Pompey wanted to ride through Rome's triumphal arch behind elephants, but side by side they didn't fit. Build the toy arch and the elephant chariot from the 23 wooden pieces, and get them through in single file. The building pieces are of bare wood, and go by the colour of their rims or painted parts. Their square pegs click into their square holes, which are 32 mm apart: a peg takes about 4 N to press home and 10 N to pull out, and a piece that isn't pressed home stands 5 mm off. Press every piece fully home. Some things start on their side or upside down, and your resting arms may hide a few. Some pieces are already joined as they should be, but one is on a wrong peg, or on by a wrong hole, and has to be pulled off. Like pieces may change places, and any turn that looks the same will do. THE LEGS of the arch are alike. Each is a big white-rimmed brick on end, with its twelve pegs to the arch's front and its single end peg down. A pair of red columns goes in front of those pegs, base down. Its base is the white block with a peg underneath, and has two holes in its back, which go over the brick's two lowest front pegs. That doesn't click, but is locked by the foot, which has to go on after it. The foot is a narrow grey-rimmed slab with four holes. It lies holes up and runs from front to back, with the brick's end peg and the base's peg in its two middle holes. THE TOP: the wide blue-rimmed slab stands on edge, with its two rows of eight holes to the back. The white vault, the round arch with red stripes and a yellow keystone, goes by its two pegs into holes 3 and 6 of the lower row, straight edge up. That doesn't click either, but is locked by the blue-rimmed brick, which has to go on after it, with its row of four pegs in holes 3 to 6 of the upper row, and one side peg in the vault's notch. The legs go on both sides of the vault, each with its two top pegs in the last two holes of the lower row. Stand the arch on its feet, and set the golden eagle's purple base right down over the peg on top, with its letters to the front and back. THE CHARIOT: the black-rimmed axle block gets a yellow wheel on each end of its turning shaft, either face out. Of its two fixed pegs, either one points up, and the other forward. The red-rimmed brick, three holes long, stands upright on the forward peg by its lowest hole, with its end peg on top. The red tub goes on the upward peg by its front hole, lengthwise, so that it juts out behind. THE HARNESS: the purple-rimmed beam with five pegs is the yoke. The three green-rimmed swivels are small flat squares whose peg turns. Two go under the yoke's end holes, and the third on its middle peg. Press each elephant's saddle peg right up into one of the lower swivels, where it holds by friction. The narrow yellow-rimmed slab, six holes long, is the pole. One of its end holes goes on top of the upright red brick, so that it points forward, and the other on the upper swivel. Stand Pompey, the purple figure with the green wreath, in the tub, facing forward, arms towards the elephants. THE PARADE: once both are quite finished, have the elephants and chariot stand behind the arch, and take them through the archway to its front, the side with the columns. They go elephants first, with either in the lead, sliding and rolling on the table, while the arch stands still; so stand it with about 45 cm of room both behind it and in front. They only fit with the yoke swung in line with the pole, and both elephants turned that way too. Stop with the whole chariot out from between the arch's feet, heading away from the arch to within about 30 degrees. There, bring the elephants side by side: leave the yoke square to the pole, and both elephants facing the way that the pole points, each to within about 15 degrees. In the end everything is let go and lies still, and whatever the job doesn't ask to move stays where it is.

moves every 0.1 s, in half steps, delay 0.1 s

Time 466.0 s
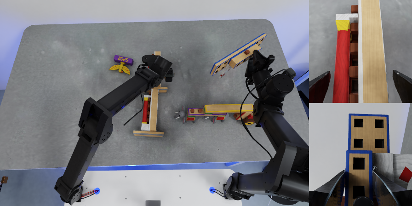C567 R591651366493500600500600500031 L500703377502577564600500497075

L500500500500500500460
L502500498500500500460
L502500500500500500460
L500500500500500500460
L500492500
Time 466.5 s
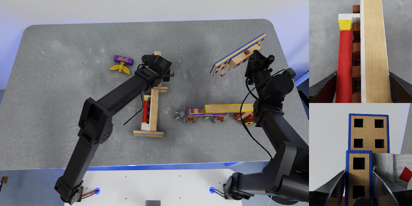C567 R591651366493500600500600500031 L500703377502577564600500498061

L500484500
L492446490498494500490
L481408484496490499490
L458392467495474497490
L441388451495462493490
L432416443497458495490
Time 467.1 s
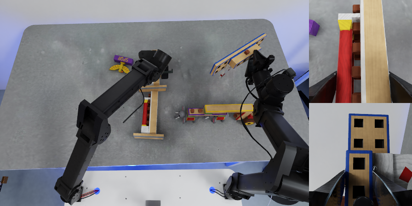C567 R591651366493500600500600500031 L495693372497582558600500506061

L434444445498460500490
L444464457500466500490
L444470455502466502490
L438468454503464503490
L440466456505466503490
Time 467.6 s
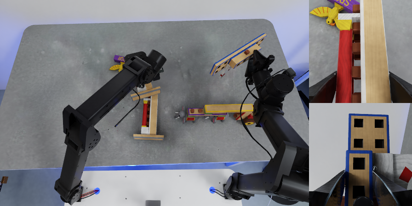C567 R591651366493500600500600500031 L484685360484585550595500531061

L438470456507468504490
L435474451507466506490
L435476451507466506490
L435478451509466506490
L433480451510468508490
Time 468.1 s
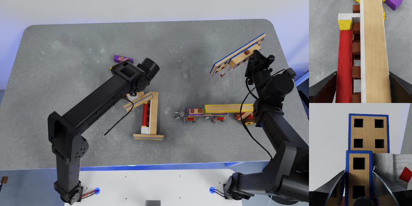C567 R591651366493500600500600500031 L472683348472586543585501552061

L429482448510468510490
L429486448512468511490
L429490448512468511490
L429490448512470511490
L447486468512480511490
